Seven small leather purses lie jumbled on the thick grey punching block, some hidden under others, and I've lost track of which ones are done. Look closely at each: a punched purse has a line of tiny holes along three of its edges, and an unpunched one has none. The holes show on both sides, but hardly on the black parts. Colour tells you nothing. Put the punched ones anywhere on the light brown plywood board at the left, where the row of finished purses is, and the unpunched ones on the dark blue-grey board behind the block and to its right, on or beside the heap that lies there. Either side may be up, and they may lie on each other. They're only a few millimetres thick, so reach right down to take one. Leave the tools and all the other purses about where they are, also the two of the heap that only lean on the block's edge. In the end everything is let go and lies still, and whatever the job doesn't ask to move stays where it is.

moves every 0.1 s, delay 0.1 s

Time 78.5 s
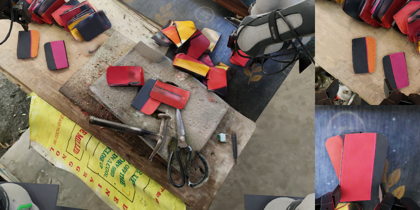C569 R581720380501600497584497446066e598569303 L396694385499600499600501508082e398556291

R495504511
R495502511
R495500511
R495499511
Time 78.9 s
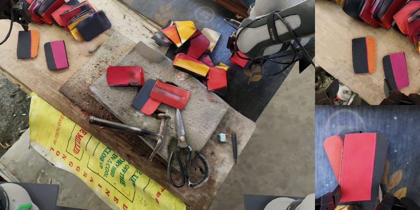C569 R581722380501600497584497446066e598570304 L396694385499600499600501508082e398556291

R495498511
R496498509
R497499506
R499500503
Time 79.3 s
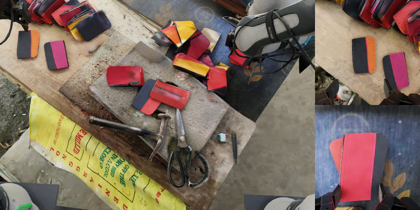C569 R580721383501600499585498447066e598570304 L396694385499600499600501508082e398556291

hold
hold
hold
hold
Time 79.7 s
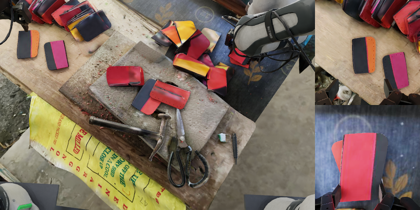C569 R580721383501600499585498447066e598571305 L396694385499600499600501508082e398556291

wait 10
R500499499500500500517 L513500497500497500500
R500499499500500500517 L526500493500494500500
R500487499500500500517 L539499489500491500500
R500475499500500500510 L548498487500489500500
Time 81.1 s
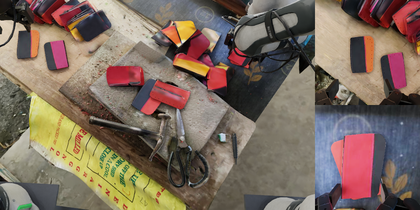C569 R580721383502600498585498447082e598570304 L401695384499600498599501512082e399556291

R500464499 L550496486501488500500
R499457499 L550495485501488499500
R497454497 L548495484501488499500
R497455495 L548495484500487499500
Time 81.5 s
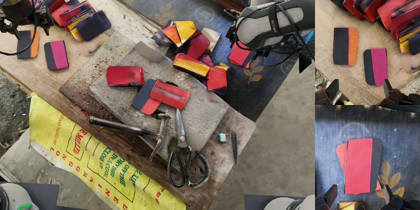C569 R581711384504600499584496447083e597566299 L416695381499600499597501523082e403555289

R497456493500500503500 L549495485500487499500
R497458492500499503500 L550495485500487498500
R498459492500499504500 L550496485500487498500
R498471491499499504500 L550496485500487498500
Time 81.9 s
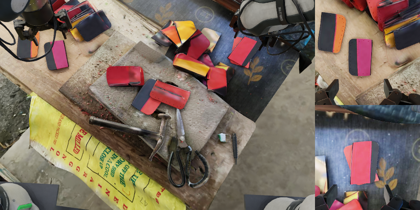C569 R581698385504600499584496446083e597561292 L430695377499600499594502535082e407554288

R498483491499498504500 L550496486500487498500
R498494492499498503500 L550496486501487498500
R497500492499498503500 L550496486501486498500
R497502493500499503500 L550496486500486499500
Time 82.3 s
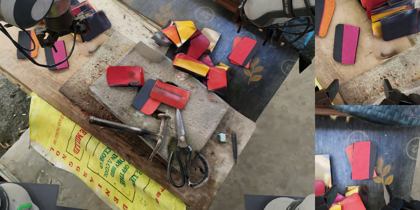C569 R581694384504600499584496446083e596559289 L444695373499600499589501546082e411554287

R497501494500499503500 L550496486500487499500
R498500496500499503500 L550496487500487499500
R499499499 L550496488500487499500
L550496490500487499500
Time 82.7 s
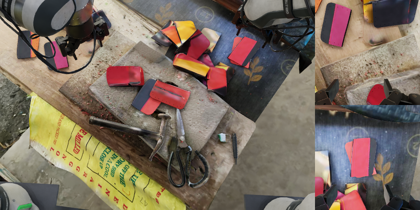C569 R580694382502600498585497447083e597559288 L458694367499600499582501558082e414554286

L551496492500488499500
R498500501 L552497492499488499505
L552499493499488499500
L552501493499488500500
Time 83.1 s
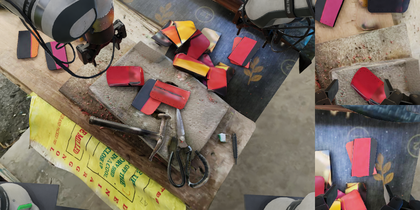C569 R580694382501600498585498447083e597558288 L472693363501600501574499567087e417555286

L552502493498488500500
L552502492498488500500
L552503492497488501500
L551503492497488501500
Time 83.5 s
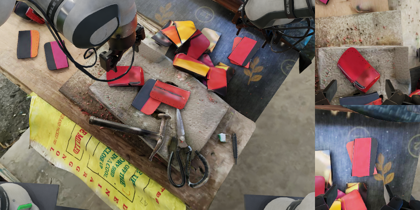C569 R580694382501600499585498447083e597558288 L487692359502600502565498576087e421556288

L551503492497488501500
L551505492498488501500
L551506492498488501500
L549507493498488502500
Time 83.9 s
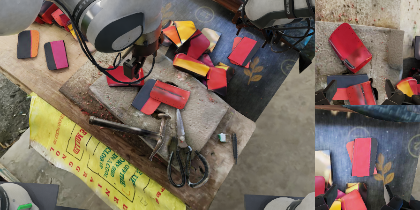C569 R580694382501600499585498447083e597558288 L501693355502600502555497583087e426559290

L535507498497491502500
L530508500498492502500
L526509502498493502500
L524509502498493502500
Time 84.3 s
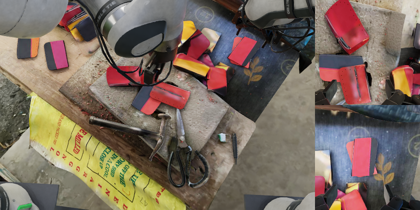C569 R580694382501600499585498447083e597558288 L511694353502600501548498588087e430561293

L522508501498495502500
L519508501498495502500
L515507502499496502500
L513507503499497502500
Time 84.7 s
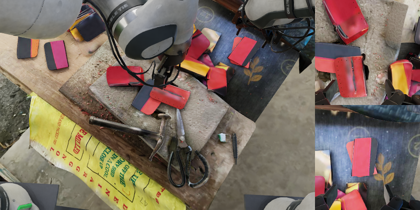C569 R580694382501600499585498447083e597558288 L517696351503600501543498590087e433563295

L512506503499497502500
L509505503499498502500
L509505503499498502500
L509506503499498503500
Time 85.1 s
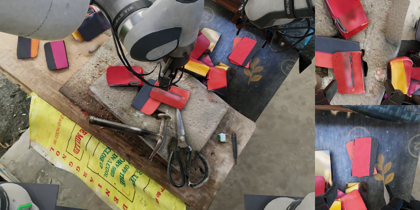C569 R580694382501600499585498447083e597558288 L519696351503600501541498591087e434564296

L508505503499498503500
L507505503499498503500
L505504504
L503504504
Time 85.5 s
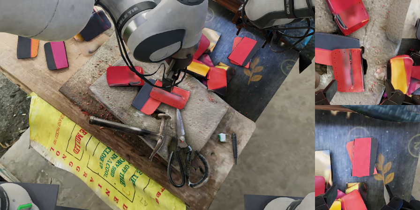C569 R580694382501600499585498447083e597558288 L521697350502600501540498592087e435565296

L502503504
L502503504
L503503504
L503502502
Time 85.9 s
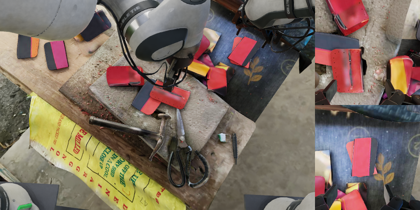C569 R580694382501600499585498447083e597558288 L521697351501600500539499592087e436566297

L502502501
hold
hold
hold
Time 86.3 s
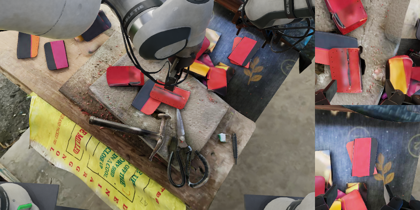C569 R580694382501600499585498447083e597558288 L522698352500600500539500592087e437567298

hold
hold
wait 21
L497505493
L493510485500498500500
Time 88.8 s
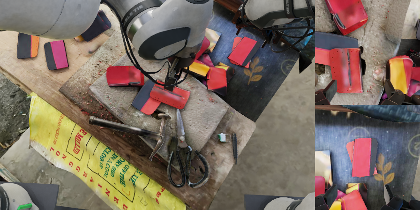C569 R580694383501600499585498447083e597558288 L521698351500600500539500592087e437567297

L490515479500497500500
L491518477501496499500
L493521481502496499500
L495520487502497499500
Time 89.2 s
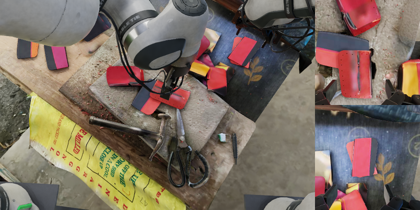C569 R580694383501600499585498447083e597558288 L518703345498600499537501593087e437566296

L498519492502498499500
L501512497
L503512500
L505512501
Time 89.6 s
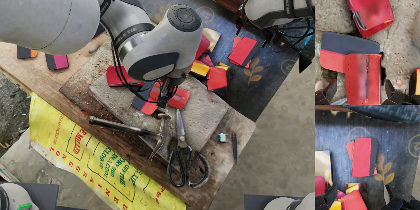C569 R580694383501600499585498447083e597558288 L515707342498600500535501594087e437566296

L506514502
L507516502
L508517502
L508518502
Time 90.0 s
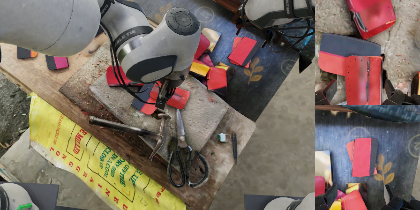C569 R580694383501600499585498447083e597558288 L515709342498600501535500594087e438567296

L509516502
L509513502
L509510502
L509508502
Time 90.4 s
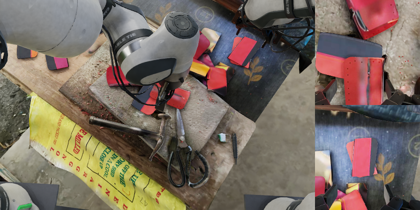C569 R580694383501600499585498447083e597558288 L515711342498600500535500594087e439568297

L509507503
L508507502
L506505502
L505503503
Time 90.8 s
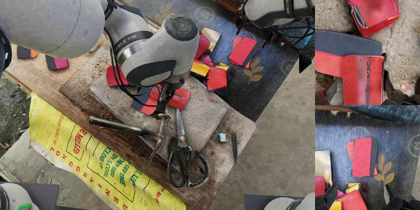C569 R580694383501600499585498447083e597558288 L516713342499600501535500594087e439568298

L503501502
L501500502
hold
hold
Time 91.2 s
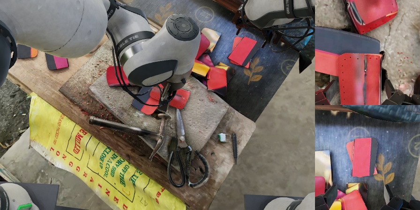C569 R580694383501600499585498447083e597558288 L517713343500600501535499594087e440569299

hold
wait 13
L499499499500500500460
L499499499500500500460
L499499499500500500462
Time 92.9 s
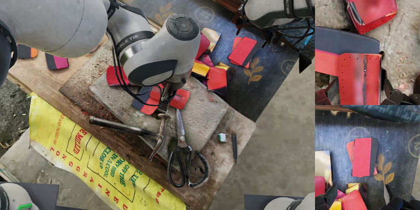C569 R580694383501600499585498447083e597558288 L517713343500600501535499594074e440569299

L499498499500500500473
L500500500
L500500500500500500504
hold
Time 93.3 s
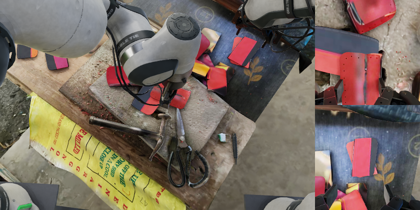C569 R580694383501600499585498447083e597558288 L517712343500600501535499594064e440569298

hold
hold
L500500500500500500478
L500500500500500500478
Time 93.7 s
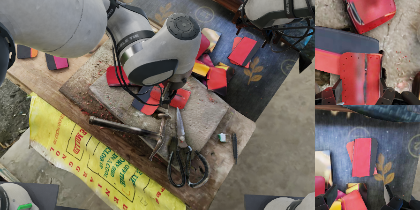C569 R580694383501600499585498447083e597558288 L517712343500600501535499594066e440569298

L500500500500500500480
L500500500500500500481
L500500500500500500482
L500500500500500500482
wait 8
L499487500
L499473500
L486458505
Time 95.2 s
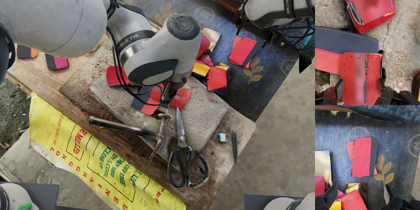C569 R580694383501600499585498447083e597558288 L518711343500600502535498594064e439567297

L473445509
L460453511
L451466512
L448480510497502499490
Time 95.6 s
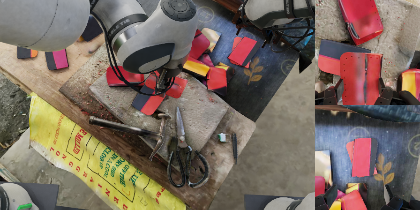C569 R580694383501600499585498447083e597558288 L510699349499600504534497594064e433562292

L449490508497502499490
L452495508497502499490
L454496509498502498490
L456496511498502498490
